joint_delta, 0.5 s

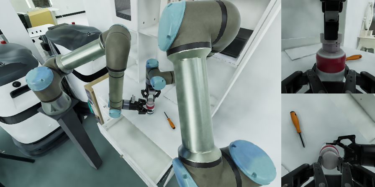R joints 126 -49 108 -149 -91 10, 387 4 142, 0 -1 -100, -46 89 -1, 43. L joints 28 -23 121 -86 90 1, 387 -1 55, 45 -87 -21, -89 -46 0, 63. Camera -261 -226 870, 65 31 -70, 43 -90 0

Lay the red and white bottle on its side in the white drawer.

R499508499493500500459 L500500500500500500460
